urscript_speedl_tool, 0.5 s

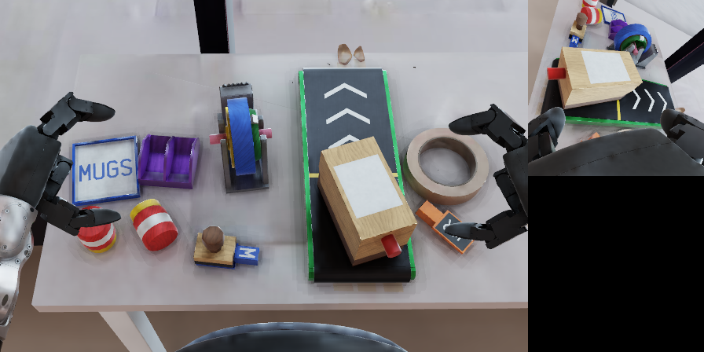R 206 552 324, -73 59 35, 5 -46 89, 95, tips -17 19 126, -20 128 124, -47 34 57. L -165 546 337, 89 38 25, -8 -41 91, 95, tips 36 23 118, 36 134 125, 51 33 44. Camera 694, 0 86 51, 100 0 0

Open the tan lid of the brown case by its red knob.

speedl(in_tool([0.035, -0.102, 0.047, -0.18, -0.12, -0.46]), a=5) # right
rq_move(100) # right
set_thumb([0.006, 0.041, 0.005]) # right
set_index([0.007, -0.032, 0.004]) # right
set_middle([0.000, 0.000, 0.000]) # right
speedl(in_tool([0.000, 0.000, 0.000, 0.00, 0.00, 0.00]), a=5) # left
rq_move(0) # left
set_thumb([0.000, 0.000, 0.000]) # left
set_index([0.000, 0.000, 0.000]) # left
set_middle([0.000, 0.000, 0.000]) # left
